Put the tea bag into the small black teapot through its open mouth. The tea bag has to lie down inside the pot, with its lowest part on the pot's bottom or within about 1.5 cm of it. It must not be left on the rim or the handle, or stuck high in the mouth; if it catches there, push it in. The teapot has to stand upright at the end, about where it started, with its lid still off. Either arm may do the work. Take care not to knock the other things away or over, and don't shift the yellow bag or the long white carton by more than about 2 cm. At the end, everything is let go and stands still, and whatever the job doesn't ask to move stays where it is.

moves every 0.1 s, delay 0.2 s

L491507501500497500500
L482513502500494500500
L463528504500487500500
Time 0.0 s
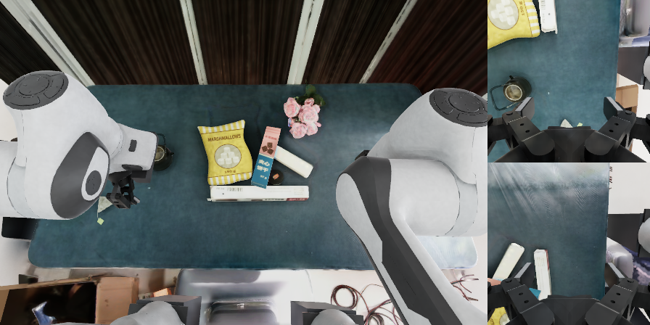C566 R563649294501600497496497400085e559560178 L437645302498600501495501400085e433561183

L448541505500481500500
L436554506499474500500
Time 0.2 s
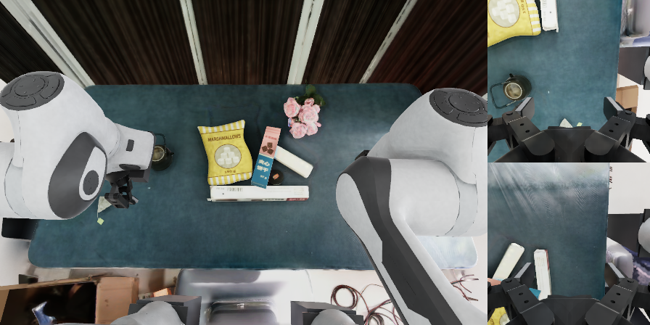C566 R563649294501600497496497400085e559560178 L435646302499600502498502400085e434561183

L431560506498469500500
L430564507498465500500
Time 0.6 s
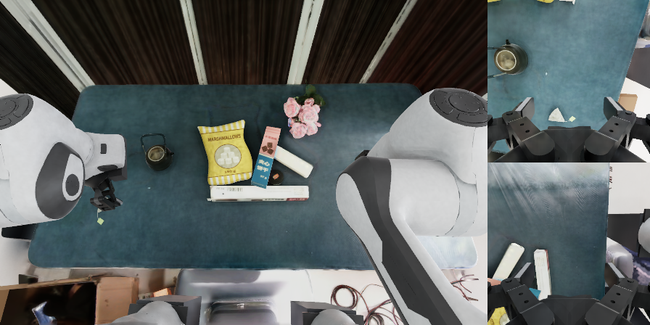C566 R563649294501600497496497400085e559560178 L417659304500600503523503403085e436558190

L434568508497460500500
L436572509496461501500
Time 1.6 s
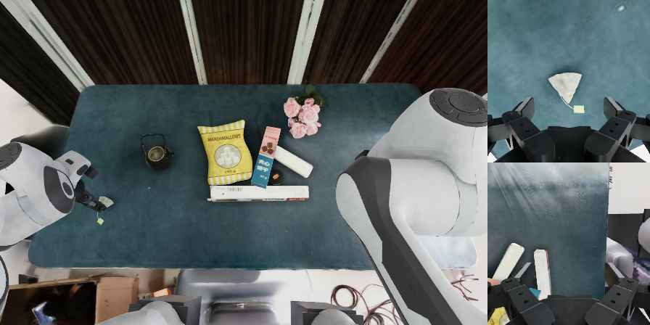C566 R563649294501600497496497400085e559560178 L379702307500600500586500449085e423556239

L499504505500497500500
L500503504
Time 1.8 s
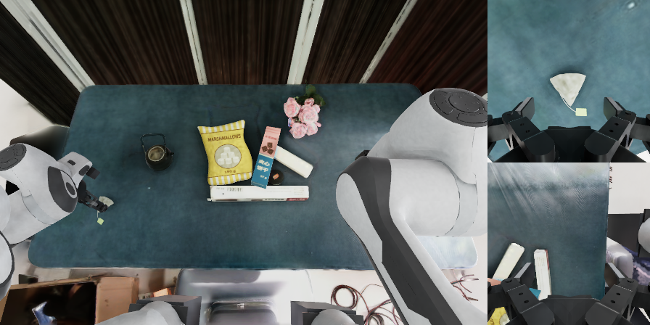C566 R563649294501600497496497400085e559560178 L379705307500600499587500451085e421557242

L501504503
L501504503
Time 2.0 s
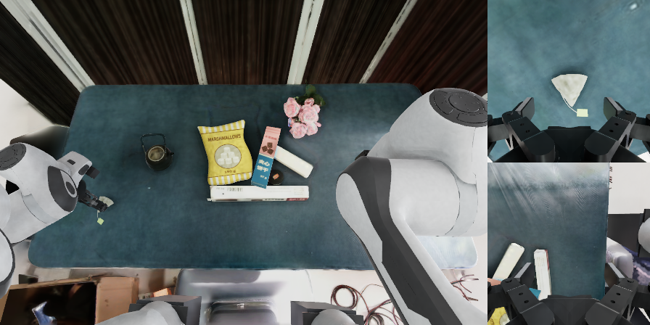C566 R563649294501600497496497400085e559560178 L378705307500600500587500452085e421557243

L501504502
L501503502
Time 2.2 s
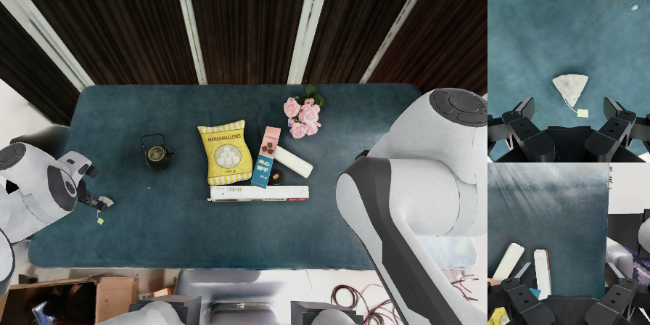C566 R563649294501600497496497400085e559560178 L378705308500600500588500452085e421558243

L501502502
hold
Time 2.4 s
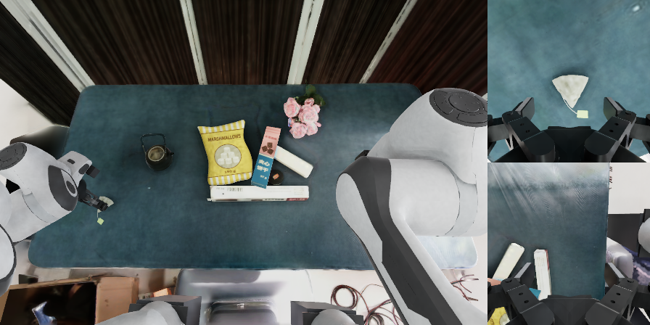C566 R563649294501600497496497400085e559560178 L378705308500600499588500453085e421558244

hold
hold
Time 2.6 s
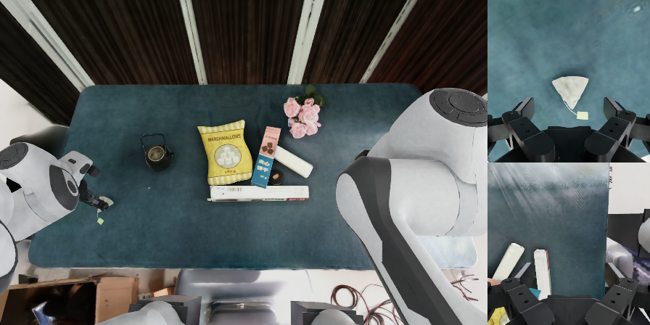C566 R563649294501600497496497400085e559560178 L378706308500600499588500453085e421558244

hold
hold
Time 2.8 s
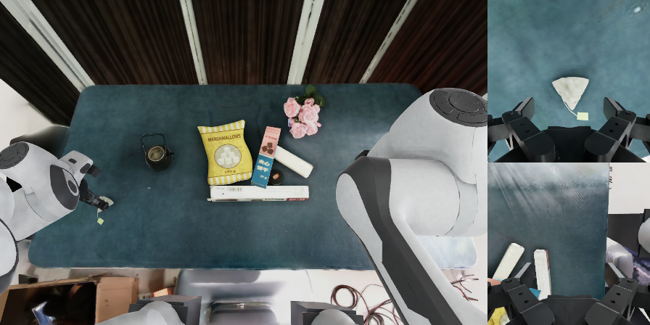C566 R563649294501600497496497400085e559560178 L378706308500600499588500453085e421558245

L502506501501498500500
L504513503501496500500
L506520503500495500500
L507526502500495499500
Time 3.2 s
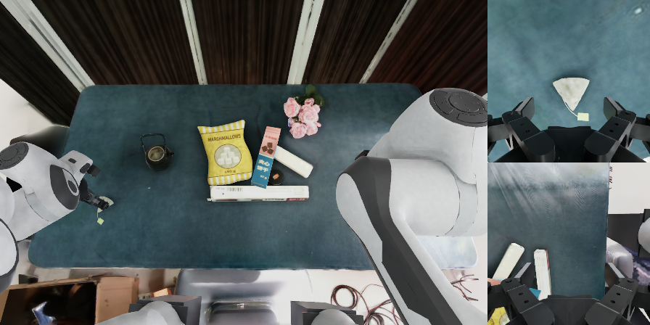C566 R563649294501600497496497400085e559560178 L378706309500600500589500454085e421558245

L505525502499496500500
L502522501
